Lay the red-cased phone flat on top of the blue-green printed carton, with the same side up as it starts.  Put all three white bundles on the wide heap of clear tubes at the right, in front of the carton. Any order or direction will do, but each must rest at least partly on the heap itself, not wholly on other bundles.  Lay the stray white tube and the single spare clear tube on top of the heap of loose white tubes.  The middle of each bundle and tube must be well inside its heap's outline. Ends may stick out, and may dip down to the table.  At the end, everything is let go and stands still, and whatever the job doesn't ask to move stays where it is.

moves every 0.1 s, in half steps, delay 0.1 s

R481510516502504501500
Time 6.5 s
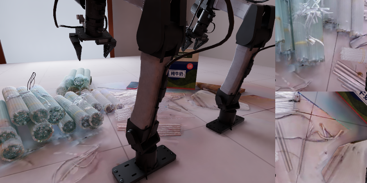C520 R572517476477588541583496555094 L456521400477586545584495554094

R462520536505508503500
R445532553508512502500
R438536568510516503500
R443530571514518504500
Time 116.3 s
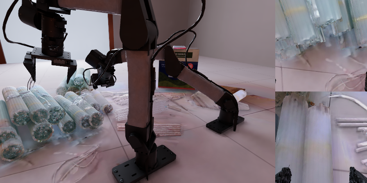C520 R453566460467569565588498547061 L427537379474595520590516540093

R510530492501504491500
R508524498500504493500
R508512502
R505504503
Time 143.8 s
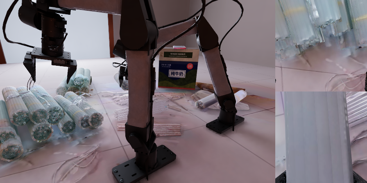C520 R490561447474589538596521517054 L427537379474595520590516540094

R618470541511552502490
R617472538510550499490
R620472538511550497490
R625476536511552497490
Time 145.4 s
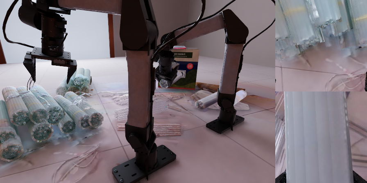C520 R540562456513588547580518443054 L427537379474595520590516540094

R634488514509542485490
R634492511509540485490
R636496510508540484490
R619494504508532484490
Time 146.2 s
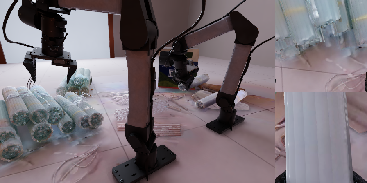C520 R566568459533586538558513420054 L427537379474595520590516540094

R559542507511516493490
R552546506511514493490
R543542507511512493490
R533536508511510493490
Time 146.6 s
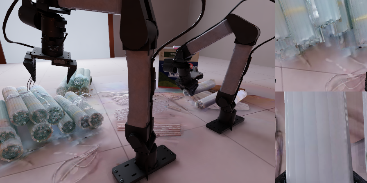C520 R571576459536586536554513417054 L427537379474595520590516540094

R531534507510508492490
R535530505508508491490
R536522503508508491490
R536512503508508491490
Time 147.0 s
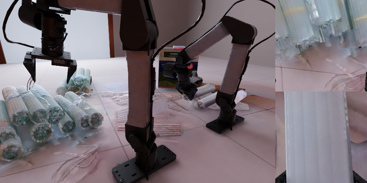C520 R571582460535586537553515416054 L427537379474595520590516540094

R535510500506506490490
R536510498506506490490
R540514496506506487490
R540516496504506486490
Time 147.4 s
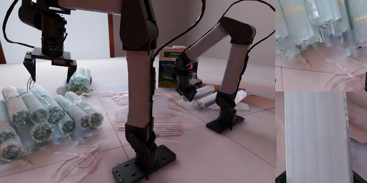C520 R571584460534586539552517417054 L427537379474595520590516540094

R538516495503506488490
R535510493502506489490
R534506490501506491490
R534504490499506490490
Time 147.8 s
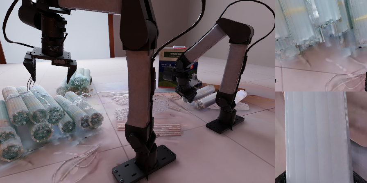C520 R571586461535584540553518417054 L427537379474595520590516540094

R534504490499506490490
R534504490499506490490
R534504490499506490490
R534504490499506490490
R531502488498506492490
R528502489500506493490
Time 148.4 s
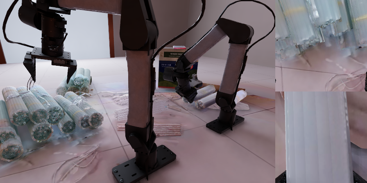C520 R572586461536584540552517417054 L427537379474595520590516540094

R530502490500506493490
R528502489500506493490
R527500491500506493490
R527500491500506493490
R527500491500506493490
R527500491500506493490
R527500491500506493490
R527500491500506493490
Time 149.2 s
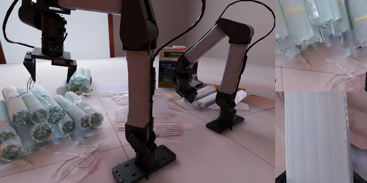C520 R572587461536584540552517417054 L427537379474595520590516540094

R524500491499506495490
R519498493499504495490
R511496493
R509496494
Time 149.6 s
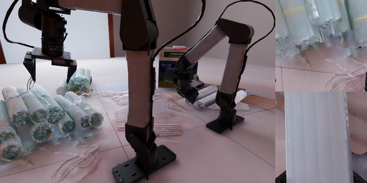C520 R574587460538583540551517416054 L427537379474595520590516540094

R509496494
R509496494
R509496494
R509496494
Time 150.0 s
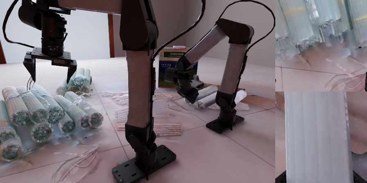C520 R574587460539583540550517415054 L427537379474595520590516540094

R509496494
R507496497
R503496499
hold
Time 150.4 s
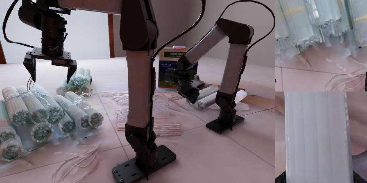C520 R575587460540583538550515415054 L427537379474595520590516540094

hold
hold
R502496501502500501514
R502496501502500501514
R499494502502500501512
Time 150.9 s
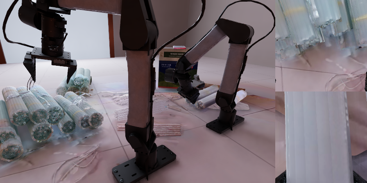C520 R575587459540583538550515415060 L427537379474595520590516540094

R499494502
R499492502
R498492503
R498480503
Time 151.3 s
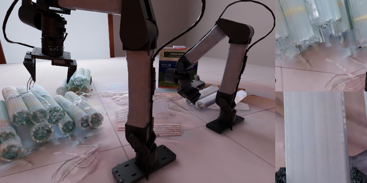C520 R576587459541583538550514415066 L427537379474595520590516540094

R497470505
R496444507
R492422509
R489404510
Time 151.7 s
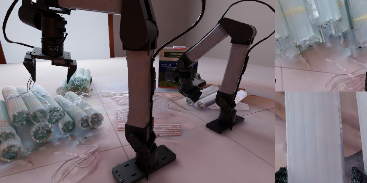C520 R576583459541583537550514415066 L427537379474595520590516540094

R494398506
R489402507495496501494
R480408509490496501494
R456438518481494507484
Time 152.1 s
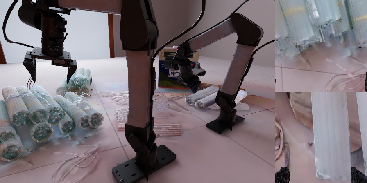C520 R573569461539584539549517415063 L427537379474595520590516540094

R437468523470488510487
R450500514471488506493
R441516513469486509487
R430522516468486514487
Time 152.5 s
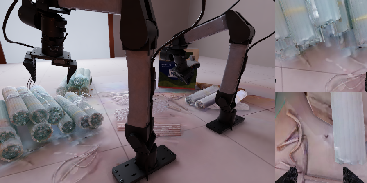C520 R567562466536587533550512414045 L427537379474595520590516540094

R435516519475488515493
R428522522474488517487
R421522522471486520487
R430518523477488519493
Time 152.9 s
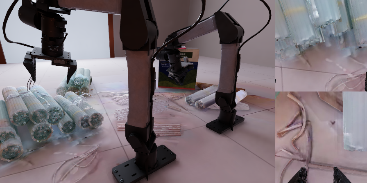C520 R559564469531592524552504415027 L427537379474595520590516540094

R427526521475488518487
R422530521472486518488
R432524520478488517494
R437540518478488517494
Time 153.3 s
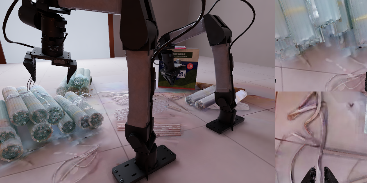C520 R550567474525596516555499416012 L427537379474595520590516540094

R440552515478488517494
R440548518481490516500
R447564515485490517496
R451572515491492518500
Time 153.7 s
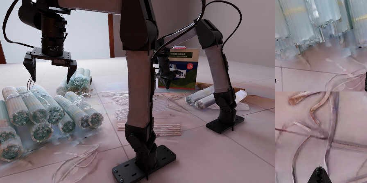C520 R545574476523597506557492418001 L427537379474595520590516540094

R458578515495494516500
R469588509494494513500
R474578508495494511500
R473562509499494513500
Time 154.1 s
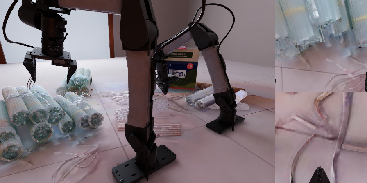C520 R543583477521598504558491419000 L427537379474595520590516540094

R472548511499494513500
R473546509499494513500
R474540508498494511500
R478534505497496510500
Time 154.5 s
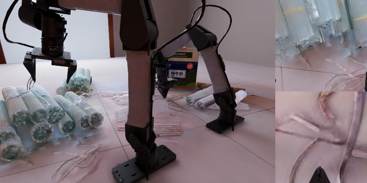C520 R542588477519598505558493419000 L427537379474595520590516540094

R478526505497496510500
R480520506497496510500
R474520512497496510500
R470518519495496509500
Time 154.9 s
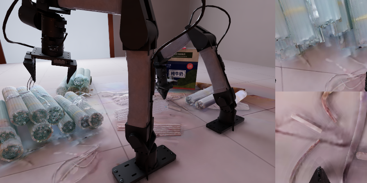C520 R542589478519598506558493419000 L427537379474595520590516540094

R464518525497496510500
R463516527495494509500
R465516523494494506500
R466516521494494506500
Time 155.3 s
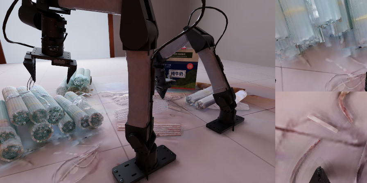C520 R540589481518598507558495419000 L427537379474595520590516540094

R473516514494494506500
R478516510492494505500
R477514512492494505500
R475514515494496506500
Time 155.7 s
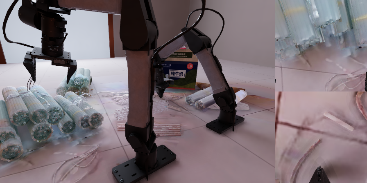C520 R537589483518598507558495419000 L427537379474595520590516540094

R475514515494496506500
R476516513492496505500
R476514513492494505500
R479516508494494506500
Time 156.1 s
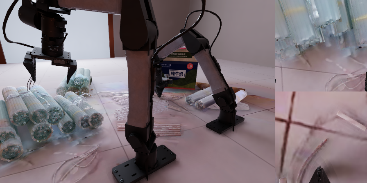C520 R536589486518598507558495419000 L427537379474595520590516540094

R485516502494494506500
R486514501492496505500
R486514501492496505500
R486514501494494506500
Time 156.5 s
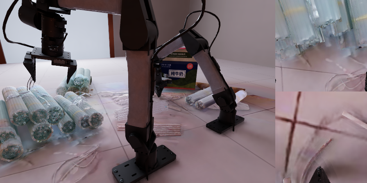C520 R535589486518598507558495419000 L427537379474595520590516540094

R484514500494494506500
R484514500494494506500
R486514501494496506500
R486514501494496506500
R484514500494496506500
R486514501494496506500
R486514501494496506500
R486514501494496506500
R486514501494496506500
R486514501494496506500
R486514501494496506500
R487514499495496504500
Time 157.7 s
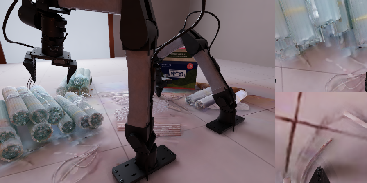C520 R535590487517598506559494419000 L427537379474595520590516540094

R489514498495496504500
R489514498
R490514497
R490514497
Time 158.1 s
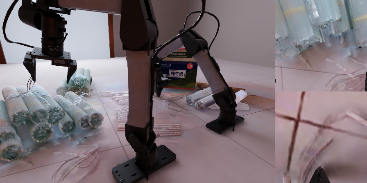C520 R535590487517598505560494420000 L427537379474595520590516540094

R492514498
R492514498
R492514498
R492514498
R493494496
R497476493
R501448491499500502514
R507424488500500500506
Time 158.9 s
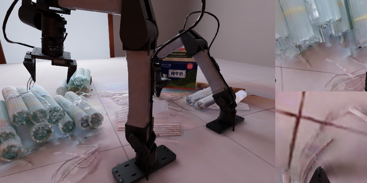C520 R534589487515599504560494420001 L427537379474595520590516540094

R515390486501500498525
R520364482503500499521
R527342479504500500540
R532330475505500503532
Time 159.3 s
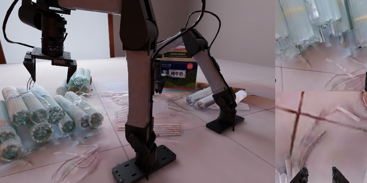C520 R534580486517599502560491420034 L427537379474595520590516540094

R534338474506500501540
R539352470503500499527
R538384472501500498524
R535406472502500497512
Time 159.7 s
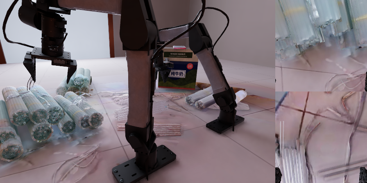C520 R535562485514599503560494420085 L427537379474595520590516540094

R532430475502500497506
R526440481
R520448486
R517450491508500502500
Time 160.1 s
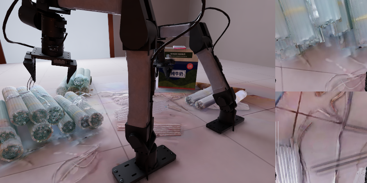C520 R538558483517599501560490420093 L427537379474595520590516540094

R514450492510500503500
R513450494510500503500
R513450494510500503500
R513450494510500503500
R513450494510500503500
R513452494510500503500
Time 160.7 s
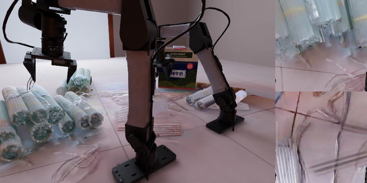C520 R538557483517599500560490420093 L427537379474595520590516540094

R514454492508500502500
R514460492506500501500
R514464492506500501500
R514466492
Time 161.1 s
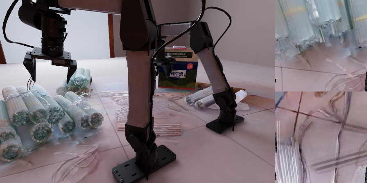C520 R538556483516599502560492420093 L427537379474595520590516540094

R514466492
R514466492
R514466492
R514466492
R514466492
R514470492
R513482494
R512496496
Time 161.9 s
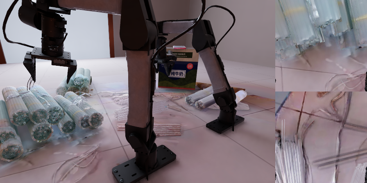C520 R538551482513599505560496420093 L427537379474595520590516540094

R511504497497500493500
R511506497497500493500
R509506496497500493500
R509506496497500493500
R509506496497500493500
R509506496497500493500
R509506496497500493500
R509506496497500493500
R508506495497500493500
R508506495496500495500
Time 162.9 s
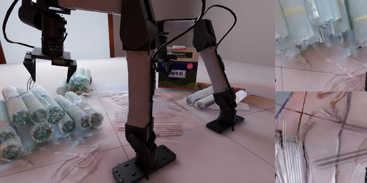C520 R539551482513599506560497420093 L427537379474595520590516540094

R506506494496500495500
R507506492496500495500
R507506492496500495500
R507506492496500495500
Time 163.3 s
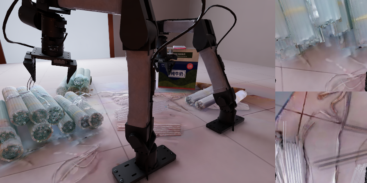C520 R539551482513599506560497420093 L427537379474595520590516540094

R507506492496500495500
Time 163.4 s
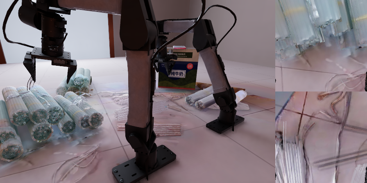C520 R539551482513599506560497420093 L427537379474595520590516540094

done
